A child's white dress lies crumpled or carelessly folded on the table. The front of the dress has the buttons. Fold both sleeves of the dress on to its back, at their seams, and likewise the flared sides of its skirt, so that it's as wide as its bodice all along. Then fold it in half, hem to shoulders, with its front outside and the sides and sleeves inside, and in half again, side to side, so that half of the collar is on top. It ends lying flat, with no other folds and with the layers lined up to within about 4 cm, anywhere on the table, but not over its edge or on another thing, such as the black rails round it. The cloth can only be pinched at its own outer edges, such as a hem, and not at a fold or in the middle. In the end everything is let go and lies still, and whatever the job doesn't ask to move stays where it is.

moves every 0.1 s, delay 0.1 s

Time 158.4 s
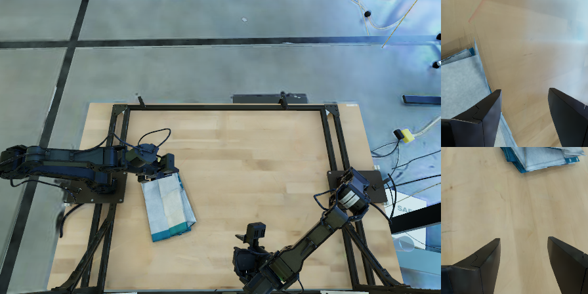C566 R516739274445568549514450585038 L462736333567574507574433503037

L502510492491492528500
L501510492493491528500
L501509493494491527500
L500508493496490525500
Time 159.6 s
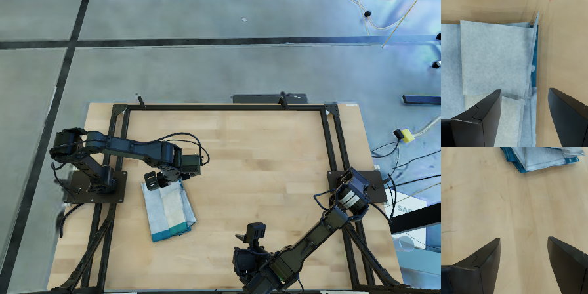C566 R516739274445568549514450585038 L462742327500600501594500533037

hold
L500506507500503500500
L499512514500507500500
L498516518500510500500
L499516517500510500500
L499518513500507500500
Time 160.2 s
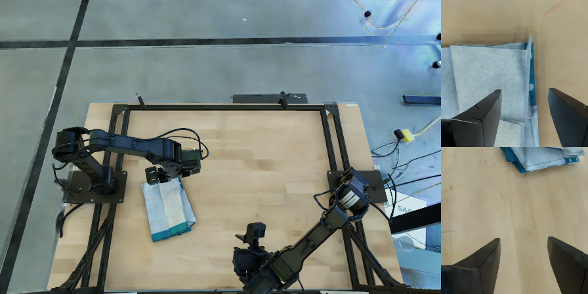C566 R516739274445568549514450585038 L462747332500600501597500524037

L499517508500505500500
L499513504500503500500
L500510502
L499510500
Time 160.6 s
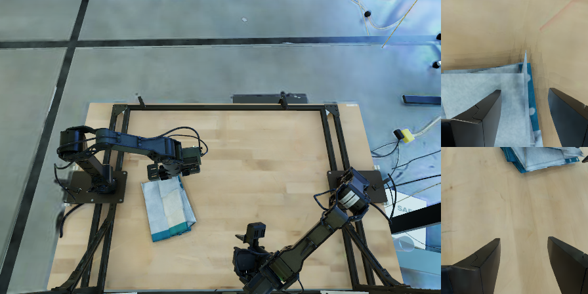C566 R516739274445568549514450585038 L461753335500600501598499518037

L499509500
L499508500
L499508500
L497508499
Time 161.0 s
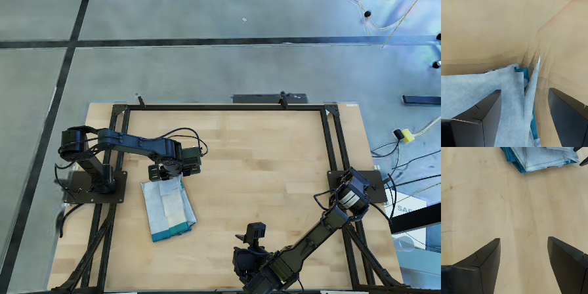C566 R516739274445568549514450585038 L462755336502600501598498518037

L497508499
L495506499500500502487
L493505498500500502487
L493504498500500502482
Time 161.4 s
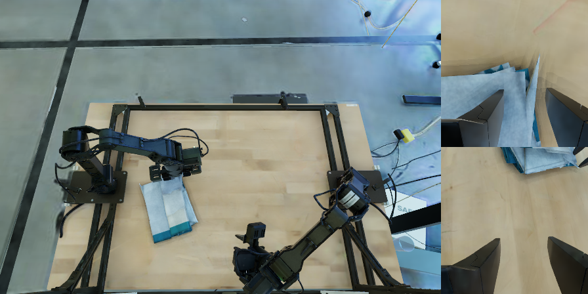C566 R516739274445568549514450585038 L463756336503600501598496518030

L494504498499501502488
L495504498499500502478
L496503499500500502483
L496503499500500502487
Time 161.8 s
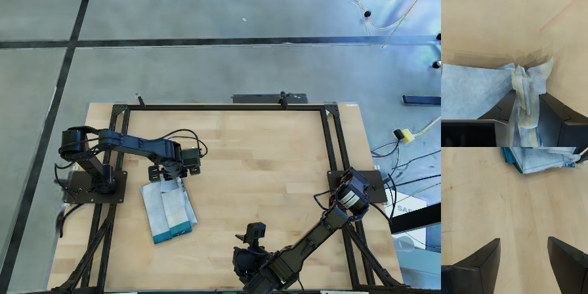C566 R516739274445568549514450585038 L462756336503600501598497517014

L496503500500500502487
L497503499499500501487
L497503499
L497503499
